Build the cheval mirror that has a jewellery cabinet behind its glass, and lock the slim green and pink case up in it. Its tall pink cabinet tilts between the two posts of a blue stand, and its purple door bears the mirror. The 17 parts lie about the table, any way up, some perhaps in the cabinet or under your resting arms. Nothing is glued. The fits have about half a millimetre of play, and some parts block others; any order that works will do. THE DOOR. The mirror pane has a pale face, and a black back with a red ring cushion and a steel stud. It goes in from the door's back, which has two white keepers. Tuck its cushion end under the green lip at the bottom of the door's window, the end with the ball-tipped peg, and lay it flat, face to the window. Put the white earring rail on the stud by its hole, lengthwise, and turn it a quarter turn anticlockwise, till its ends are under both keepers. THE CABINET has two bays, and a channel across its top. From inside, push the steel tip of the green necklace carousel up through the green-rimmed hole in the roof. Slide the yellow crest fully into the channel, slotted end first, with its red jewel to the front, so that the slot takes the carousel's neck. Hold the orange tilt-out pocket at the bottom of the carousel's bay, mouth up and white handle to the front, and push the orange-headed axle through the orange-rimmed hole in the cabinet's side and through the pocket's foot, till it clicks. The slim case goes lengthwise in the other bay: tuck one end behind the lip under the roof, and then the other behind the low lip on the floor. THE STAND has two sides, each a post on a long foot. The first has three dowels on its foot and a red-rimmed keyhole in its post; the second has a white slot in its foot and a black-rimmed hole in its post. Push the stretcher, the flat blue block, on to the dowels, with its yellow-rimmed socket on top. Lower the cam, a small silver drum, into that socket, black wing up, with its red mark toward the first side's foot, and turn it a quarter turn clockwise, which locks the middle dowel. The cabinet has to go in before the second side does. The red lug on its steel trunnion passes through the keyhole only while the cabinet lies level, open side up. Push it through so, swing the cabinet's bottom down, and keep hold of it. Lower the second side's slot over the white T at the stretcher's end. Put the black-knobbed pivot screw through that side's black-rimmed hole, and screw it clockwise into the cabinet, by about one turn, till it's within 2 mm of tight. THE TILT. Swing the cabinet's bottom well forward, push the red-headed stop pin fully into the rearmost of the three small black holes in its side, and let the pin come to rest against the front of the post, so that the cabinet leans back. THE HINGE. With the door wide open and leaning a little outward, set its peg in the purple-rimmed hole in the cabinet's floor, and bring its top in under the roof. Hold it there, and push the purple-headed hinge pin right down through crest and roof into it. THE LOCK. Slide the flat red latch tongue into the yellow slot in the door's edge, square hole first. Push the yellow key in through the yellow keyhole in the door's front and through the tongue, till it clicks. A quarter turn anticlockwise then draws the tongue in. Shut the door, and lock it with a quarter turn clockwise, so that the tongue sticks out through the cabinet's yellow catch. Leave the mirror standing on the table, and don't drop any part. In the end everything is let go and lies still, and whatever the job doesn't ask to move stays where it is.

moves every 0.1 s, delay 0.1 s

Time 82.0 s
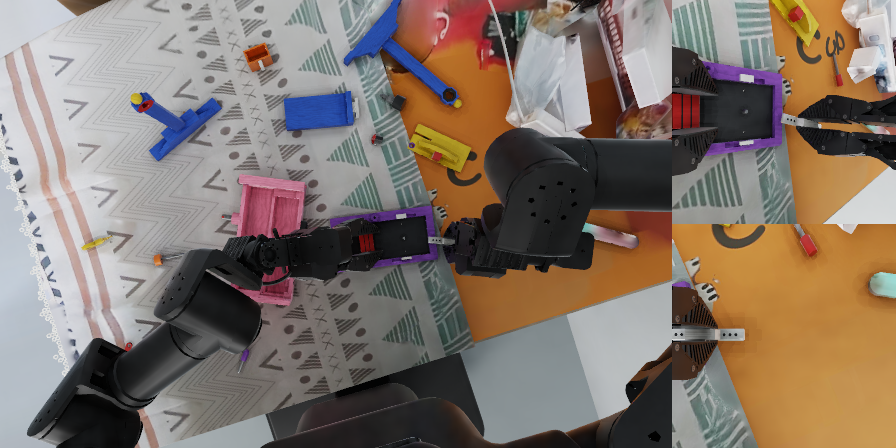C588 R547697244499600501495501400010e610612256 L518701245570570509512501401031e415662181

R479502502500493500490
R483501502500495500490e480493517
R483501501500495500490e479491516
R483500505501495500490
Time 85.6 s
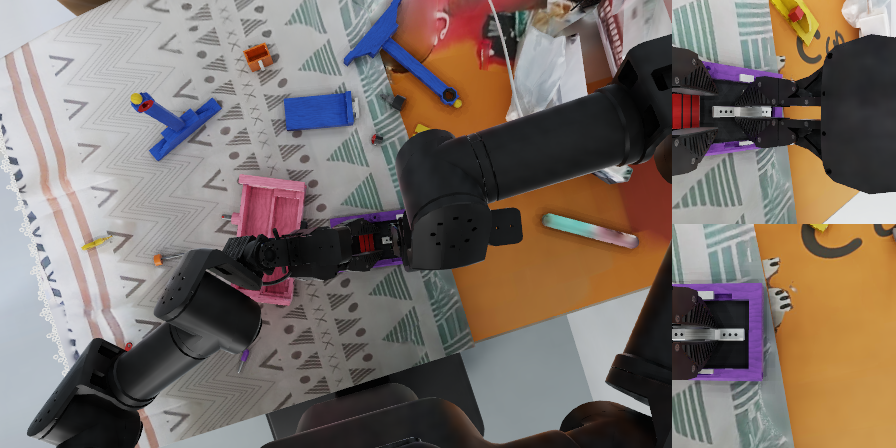C588 R531702245499600500513500401010e587604272 L518701245570570509512501401031e415662181

hold
hold
R500502500500494500490
R500502500500488500490
R500502500500484500490
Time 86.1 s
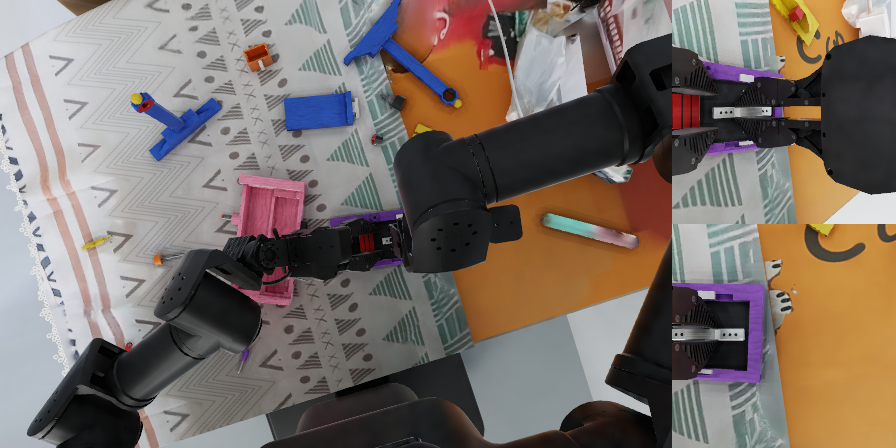C588 R531702245499600500521500402010e586604272 L518701245570570509512500401031e415662181

R500502500500482500490e491493504
R500502500501481500490e490488505
R500500500500500500490
R500500500500500500490
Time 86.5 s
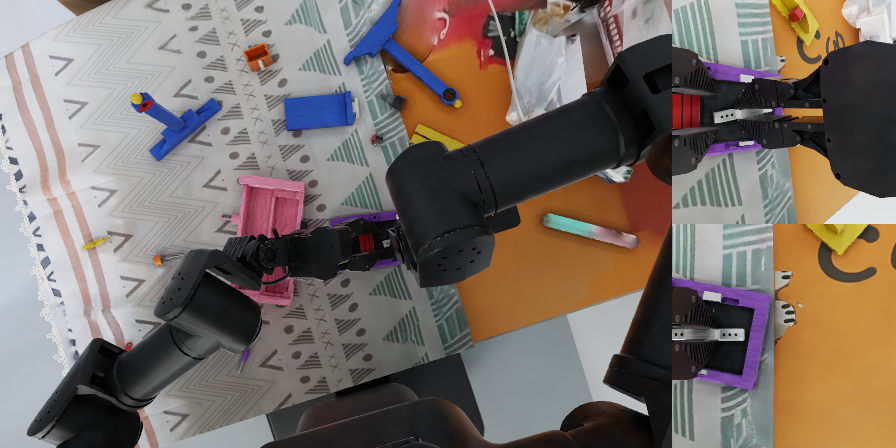C588 R531701246499600500527500404010e585605273 L518701245570570509512500401032e415662181

R500501500500496500490
hold
hold
Re500495501
